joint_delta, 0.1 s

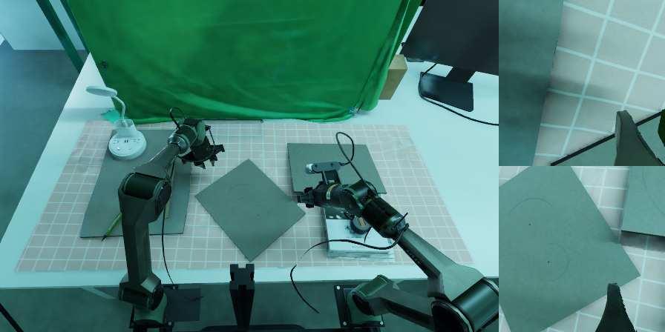R joints 29 67 -49 -1 45 18, 257 -157 174, 45 24 -86, 21 -96 -16, 43. L joints -18 119 -98 -2 64 -31, 437 173 70, 11 -9 -99, 30 -95 12, 25. Camera -135 33 908, 56 -1 -83, 1 -100 1

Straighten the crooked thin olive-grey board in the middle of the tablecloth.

R573561453496531516492 L472524469495483440493
